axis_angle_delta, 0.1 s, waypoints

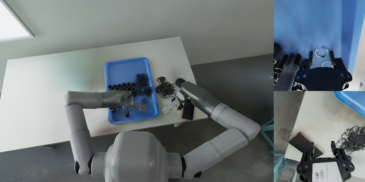R 378 -259 126, 0 0 -100, 76 64 0, 44. L 350 82 20, 0 0 -100, -100 -1 0, 43. Camera 24 -5 1199, 39 2 -92, 3 -100 -1

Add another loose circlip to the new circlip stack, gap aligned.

right position: 0.1 0.1 0.0; rotation: -0.83 0.52 0.17 0.1; gripper: 4.3
left position: 0.0 0.0 -0.8; rotation: -0.37 0.23 -0.90 0.8; gripper: 4.3
